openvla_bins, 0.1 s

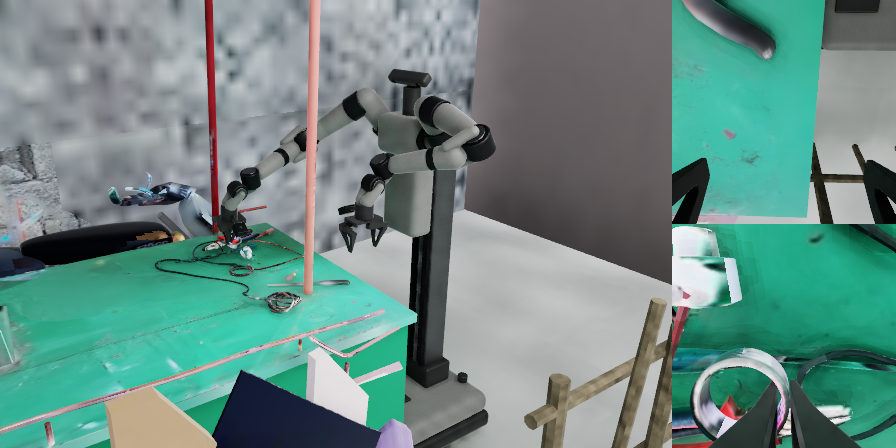R -372 59 2052, -10 88 46, -83 19 -53, 7. L 81 66 1788, -2 94 33, 83 -17 53, 89. Camera 817, 0 -94 -34

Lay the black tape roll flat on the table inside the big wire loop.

128 124 127 128 128 127 5 128 128 128 128 128 128 253
